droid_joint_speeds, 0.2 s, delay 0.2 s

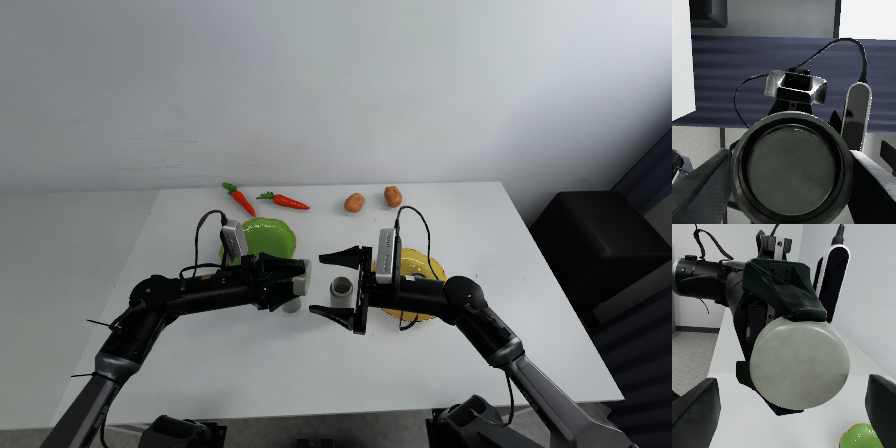R joints 27 61 -55 92 52 -102, 178 -6 403, 19 98 -2, 97 -18 15, 81. L joints -13 63 -59 -90 66 -1, 186 31 408, 15 -99 -3, 1 -2 100, 60. Camera -69 -17 854, 64 -3 -77, -5 -100 0

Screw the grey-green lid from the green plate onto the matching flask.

[0.10, 0.10, -0.03, 0.06, -0.09, -0.09, 0.18, 0.00, 0.00, 0.00, 0.00, 0.00, 0.01, 0.81]
